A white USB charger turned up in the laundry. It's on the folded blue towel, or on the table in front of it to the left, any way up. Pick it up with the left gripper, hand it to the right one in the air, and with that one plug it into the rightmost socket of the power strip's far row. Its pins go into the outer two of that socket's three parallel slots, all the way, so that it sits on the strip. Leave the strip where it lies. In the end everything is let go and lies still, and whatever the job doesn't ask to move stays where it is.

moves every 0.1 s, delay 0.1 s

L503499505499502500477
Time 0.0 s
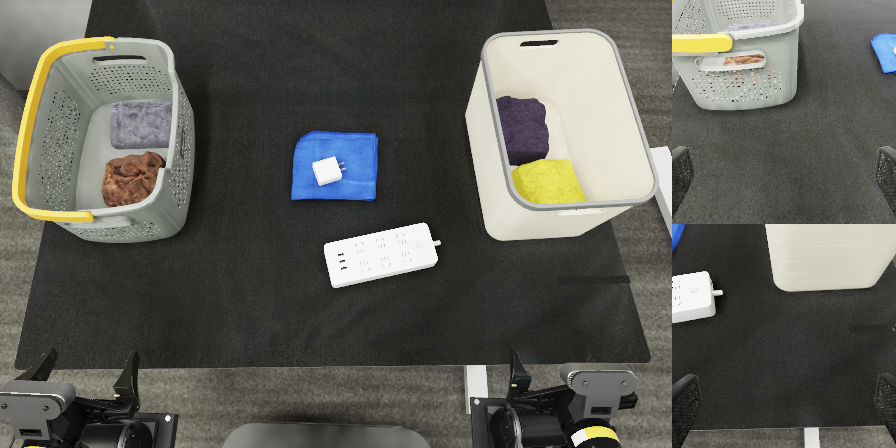C569 R580692269504562578600496498106 L416680268504549587600502495107

L505498509498504500477
L512496521495508500488
L519492532494512500500
L516491527497510499500
L518491529497510499500
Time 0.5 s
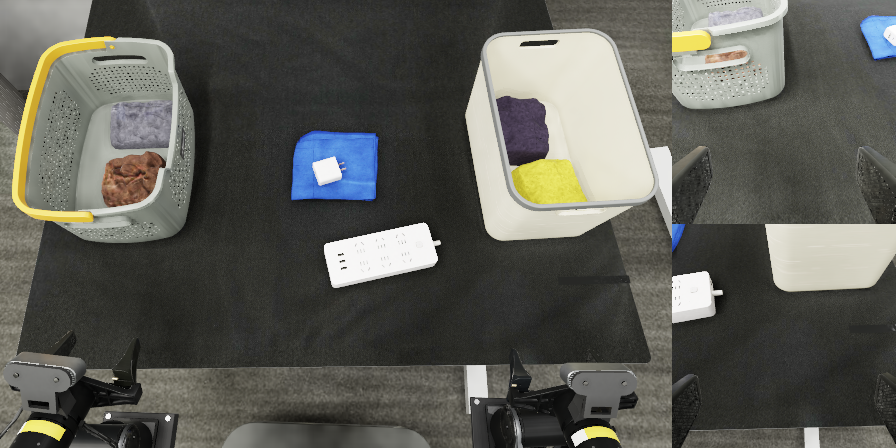C569 R580692269504562578600496498106 L419681274510557582599502486084

L521493532496511499500
L524493537494512500500
L526495539495512500500
L527497539495512500500
L526499539495512501500
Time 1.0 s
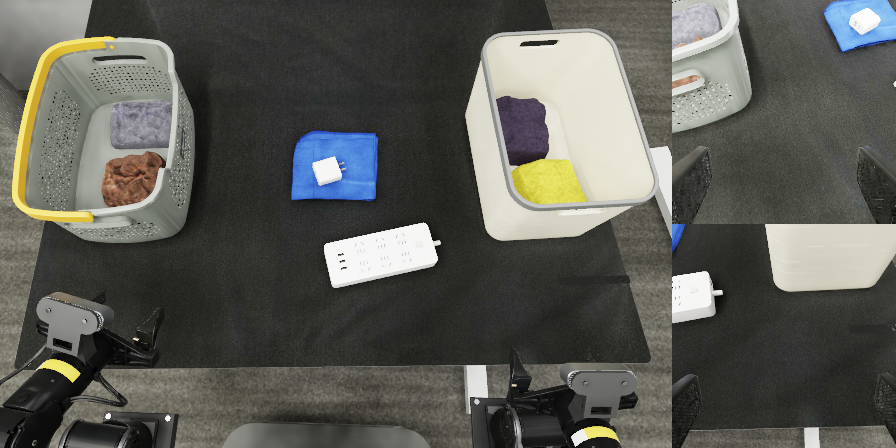C569 R580692269504562578600496498106 L427681287523565572595500470084

L518498527497508500500
L519499527498508500500
L522501530497509501500
L527503536496511502500
L520501526498508501500
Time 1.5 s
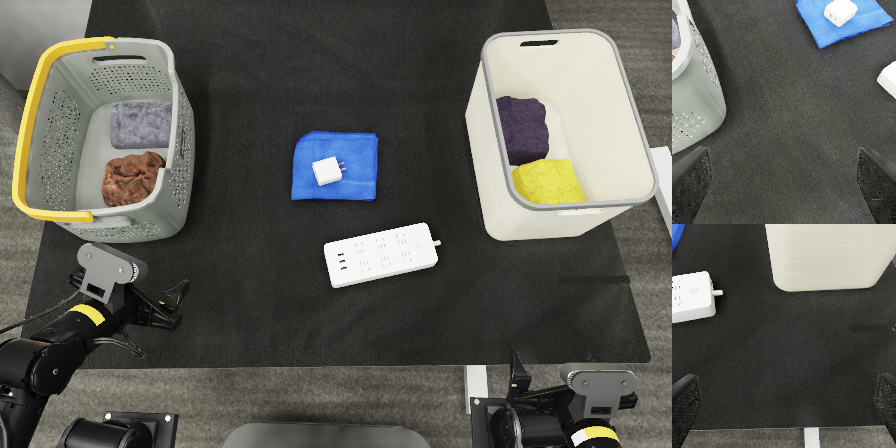C569 R580692269504562578600496498106 L435683299530572562590500457084

L521503526499508500500
L524506528498509501500
L528506534497511502500
L521503525498508501500
L521505525499508501500
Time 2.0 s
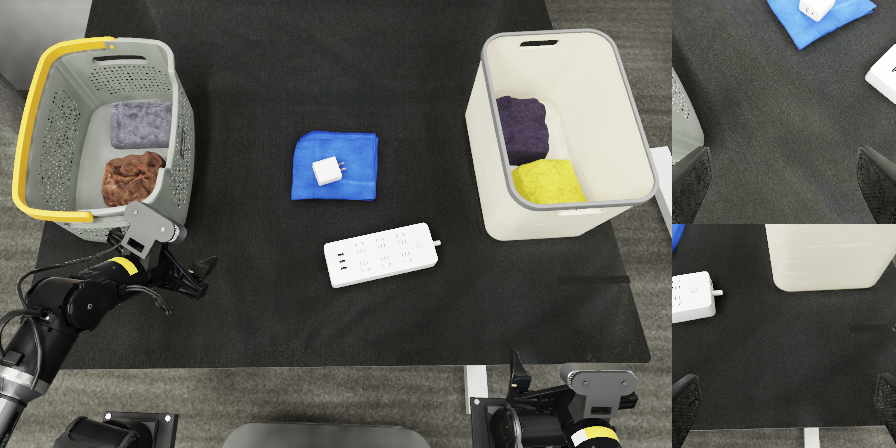C569 R580692269504562578600496498106 L444688310535578552584499446084

L525506527499509501500
L529509532498511501500
L522506524499508500500
L522507523500508500500
L525509525500509501500
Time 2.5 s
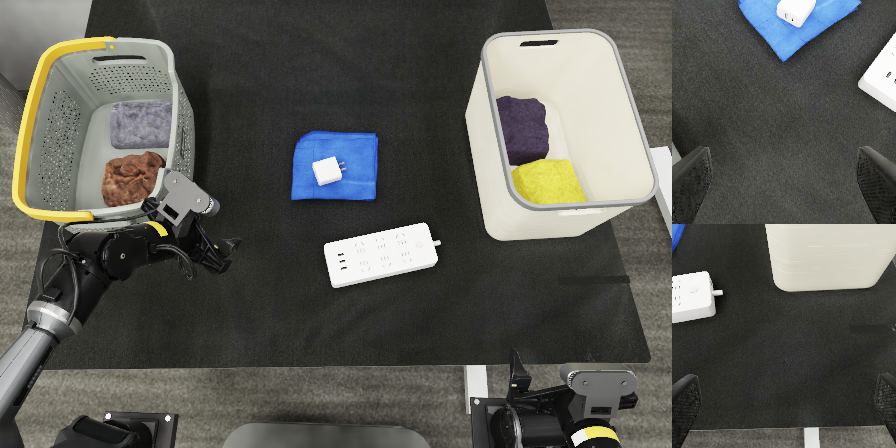C569 R580692269504562578600496498106 L452692319538581544576499436084

L530511530500511501500
L522507522500508500500
L522508522500508500500
L525510524500509500500
L530514528499511500500
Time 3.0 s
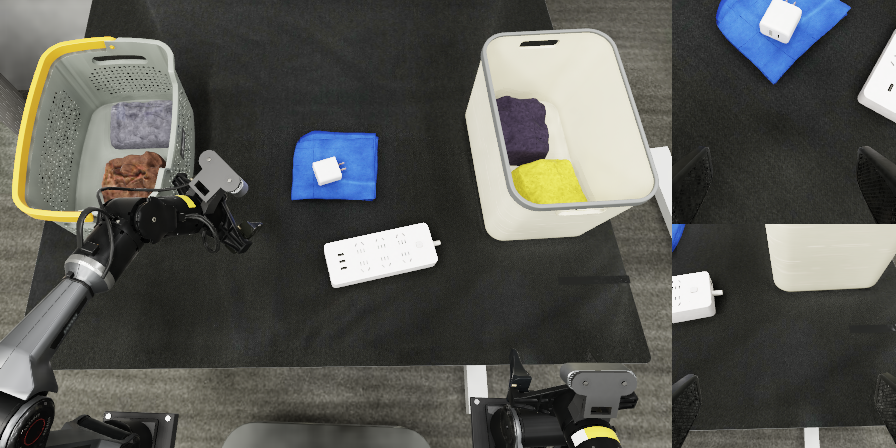C569 R580692269504562578600496498106 L461697329542582539568500427084

L523510518499508500500
L523510517500508500500
L526512520500510500500
L530515526500511500500
L522511517500508499500
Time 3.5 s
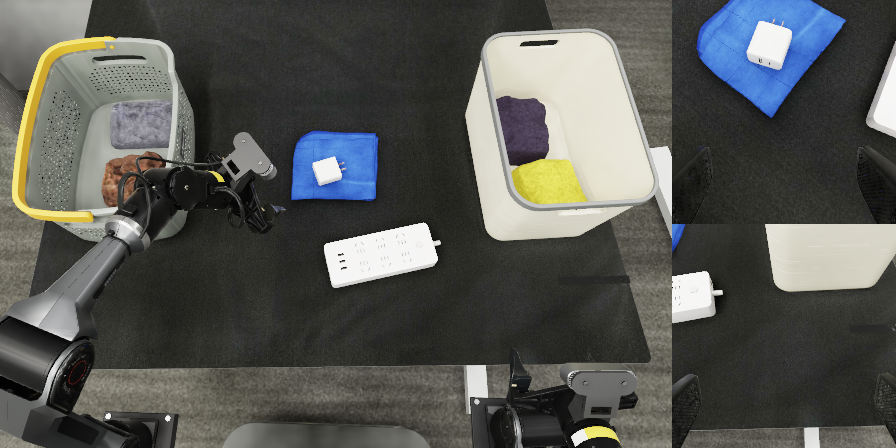C569 R580692269504562578600496498106 L470703340545583533558501419084

L522512517500508499500
L525513520501510498500
L529516525502511498500
L522511516501508499500
L522511517501508498500
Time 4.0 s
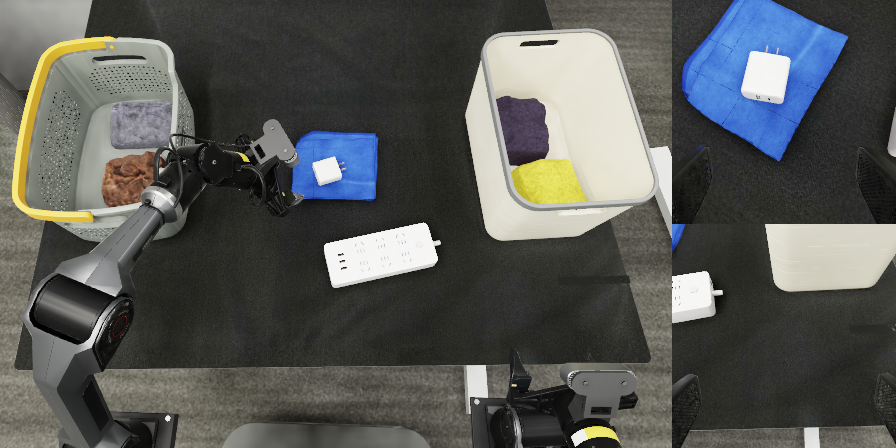C569 R580692269504562578600496498106 L479710349549582529547502412084

L524513520502509498500
L525515523503510498500
L520513516502508498500
L517510512502506498500
L516507511502505497500
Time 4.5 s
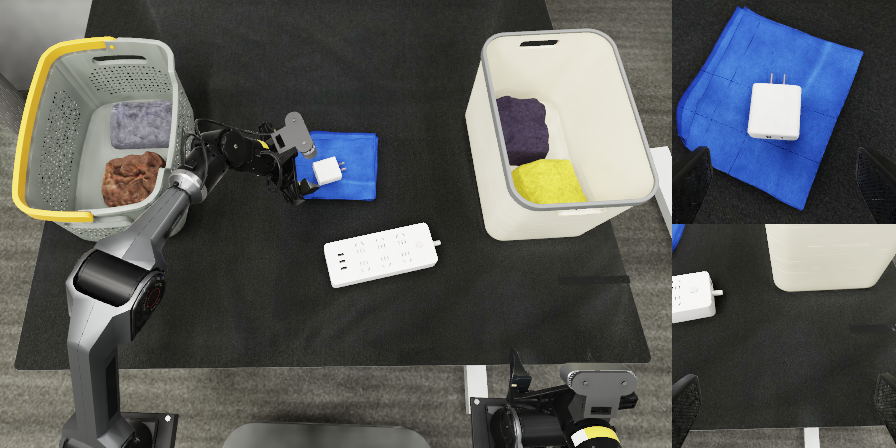C569 R580692269504562578600496498106 L486717358552581526538505408084

L515506510502505497500
L514506508501505498500
L512504506501504498500
L510503504501504498500
L508501502500503498500
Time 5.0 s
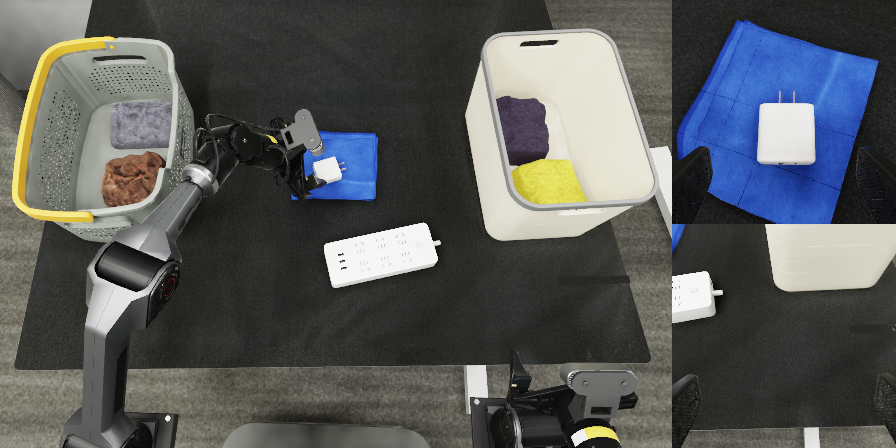C569 R580692269504562578600496498106 L490721362555579526533507406084

L508501502500502498500
L508501503500502498500
L509501504501503498500
L508501502501502498500
L506499500
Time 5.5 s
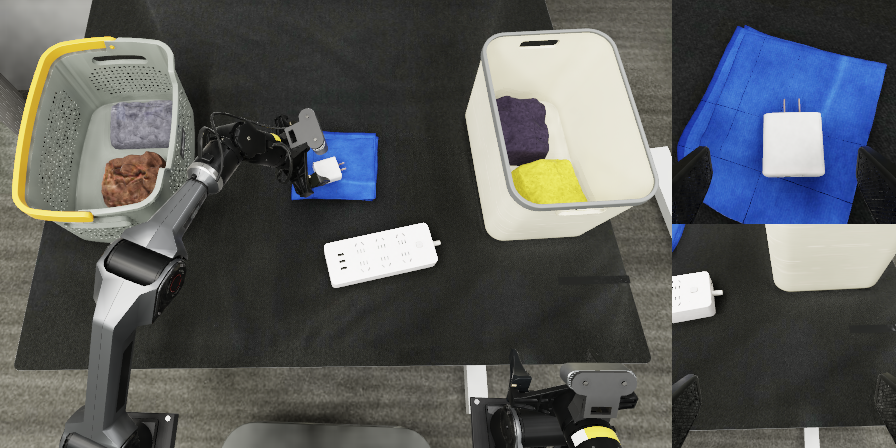C569 R580692269504562578600496498106 L492723365556579525531508405084

L505498499
L505497499
L505497499
L504497499
L504497499
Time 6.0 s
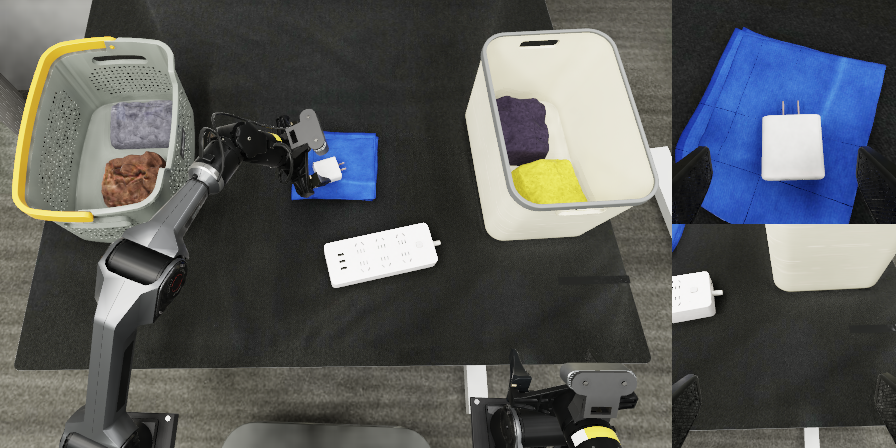C569 R580692269504562578600496498106 L492723364557578525530508405084

L502498500
hold
hold
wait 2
L504504501
L507509502500500501500
